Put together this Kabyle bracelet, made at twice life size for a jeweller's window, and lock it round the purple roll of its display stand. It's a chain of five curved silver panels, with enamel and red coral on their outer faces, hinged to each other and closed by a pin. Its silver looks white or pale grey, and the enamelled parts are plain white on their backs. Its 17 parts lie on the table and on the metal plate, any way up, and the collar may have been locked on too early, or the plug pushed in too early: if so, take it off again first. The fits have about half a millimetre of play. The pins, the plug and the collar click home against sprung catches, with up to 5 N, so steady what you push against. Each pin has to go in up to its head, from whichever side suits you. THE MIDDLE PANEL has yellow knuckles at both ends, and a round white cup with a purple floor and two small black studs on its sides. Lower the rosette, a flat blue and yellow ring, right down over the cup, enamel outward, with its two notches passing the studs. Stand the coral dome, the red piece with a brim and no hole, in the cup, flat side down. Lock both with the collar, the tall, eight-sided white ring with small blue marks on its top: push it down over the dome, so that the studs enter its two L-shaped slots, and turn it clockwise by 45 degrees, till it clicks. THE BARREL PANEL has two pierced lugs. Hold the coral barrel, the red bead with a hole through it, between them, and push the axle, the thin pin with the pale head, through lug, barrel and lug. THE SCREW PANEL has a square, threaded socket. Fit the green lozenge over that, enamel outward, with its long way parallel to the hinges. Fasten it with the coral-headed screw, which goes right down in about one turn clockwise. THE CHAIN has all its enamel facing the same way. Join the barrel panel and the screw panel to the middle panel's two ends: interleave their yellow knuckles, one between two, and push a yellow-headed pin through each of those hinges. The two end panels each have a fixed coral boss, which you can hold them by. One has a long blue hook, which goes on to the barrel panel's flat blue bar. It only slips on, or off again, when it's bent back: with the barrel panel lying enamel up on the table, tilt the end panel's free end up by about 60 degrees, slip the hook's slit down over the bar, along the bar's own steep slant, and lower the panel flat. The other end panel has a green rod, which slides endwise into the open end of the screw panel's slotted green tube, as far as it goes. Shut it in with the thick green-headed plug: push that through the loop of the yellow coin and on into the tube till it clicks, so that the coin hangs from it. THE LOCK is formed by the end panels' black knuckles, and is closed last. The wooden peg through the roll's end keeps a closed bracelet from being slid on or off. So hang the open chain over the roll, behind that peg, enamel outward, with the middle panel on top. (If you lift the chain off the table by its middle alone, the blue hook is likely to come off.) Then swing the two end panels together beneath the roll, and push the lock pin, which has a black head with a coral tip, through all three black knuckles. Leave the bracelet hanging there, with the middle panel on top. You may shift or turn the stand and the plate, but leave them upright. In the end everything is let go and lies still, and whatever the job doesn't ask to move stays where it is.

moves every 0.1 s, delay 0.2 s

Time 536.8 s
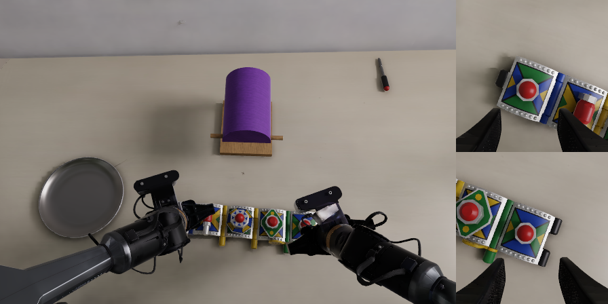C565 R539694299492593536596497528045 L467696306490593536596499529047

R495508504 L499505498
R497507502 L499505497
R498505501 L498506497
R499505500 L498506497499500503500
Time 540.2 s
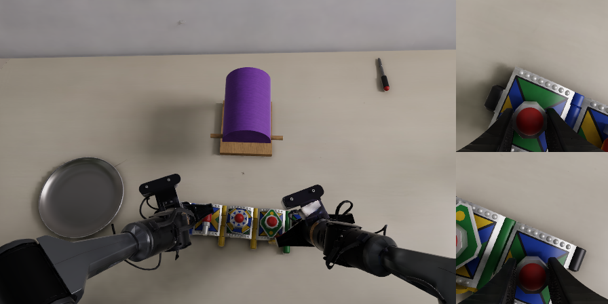C565 R536711306490592537596498529026 L465711311487592537595502530026

R500500500500500500475 L500500500500500500474
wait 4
R500489500 L499491501499501494490
R500478500500501501490 L499482502499502489490
R500465505 L500469506499502487490
R500455511501501502490 L502460509500501487490
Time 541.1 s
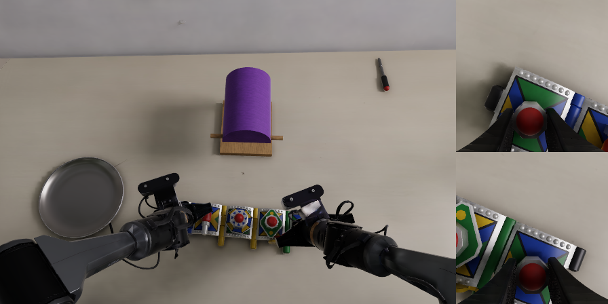C565 R536709305490593536595499530026 L464710312491593536596498529026

R501449515501500502490 L502453513500500489490
R505448516 L500449516500500490490
R507445518499501502490 L497444518500499491490
R506441520500500504490 L497442519500499490490
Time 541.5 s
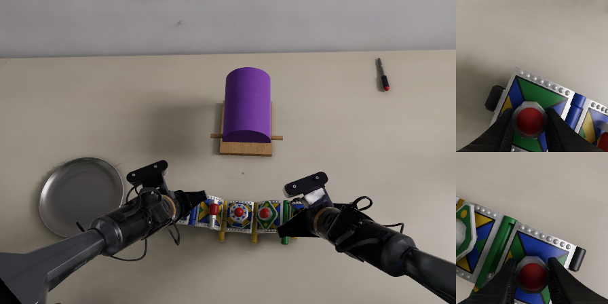C565 R535695310487592538595501530026 L466698315505594535594484529026

R507440523500500507490 L498441522500499486490
R507440525501499509490 L499441524500500484490
R507442527501499511490 L500442526500500482490
R506443527502499512490 L501443526501500482490
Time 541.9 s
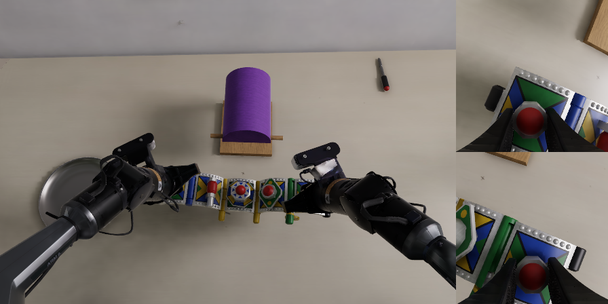C565 R536679317482591536595507530026 L465683322517593532591473531026

R505445527503499512490 L501445526502500482490
R504447526503499512490 L501447526502500483490
R503462518503499508490 L501462518502500488490
R502475510503499504490 L500475511503500494490
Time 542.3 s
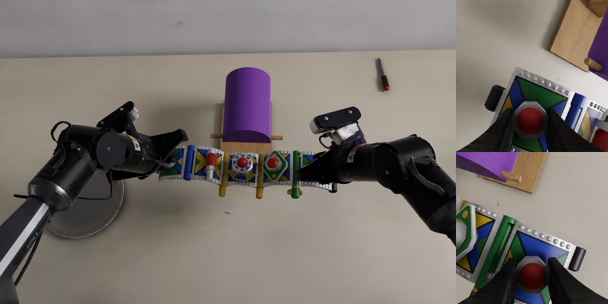C565 R538665325470589536593519530026 L466668330534589530584457533026

R501485505503500502490 L500485506503500497490
R501487504503500501490 L500487505504500498490
R501486505504500501490 L499486506504500498490
R502486505504500502490 L499486507505500499490
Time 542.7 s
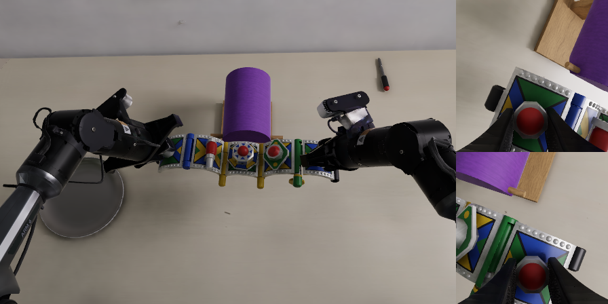C565 R538662326468588534593522531026 L466666331538588529582454533026

R502488505504500501490 L499487506504500499490
R501491503503500501490 L499491504503500499490
R500494501 L499494502
R501496500 L499496500
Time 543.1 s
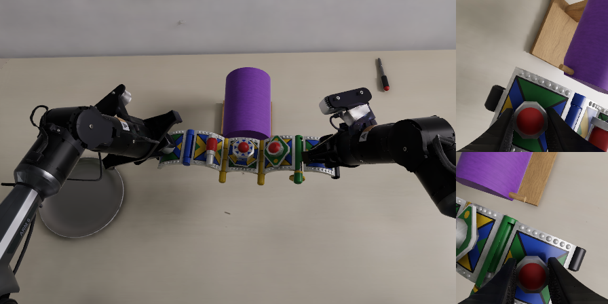C565 R538660328467587536592523531026 L466663332539587531582452532026

R501498500 L499497500
L499498500
hold
hold
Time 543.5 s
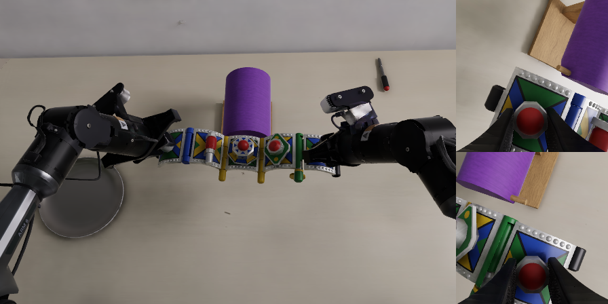C565 R538659328466586537592523531026 L466663332539586531581451532026

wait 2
R502501513500500503490 L501500513500499499490
R503502527501499507490 L502500525500499498490
R504503537501499510490 L503501534500499497490
R503505540501499510490 L503505537499499497490
R502506540500499510490 L503506537499498497490
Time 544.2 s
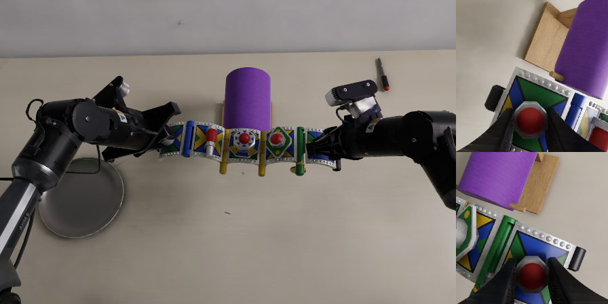C565 R540658334461584538591528532026 L467661338541585533580449531026

R501505539501499511490 L503506536498498497490
R501504538501499511490 L503505535499498496490
R501503537500499511490 L503505534499499496490
R500503536500499511490 L503505534499499496490
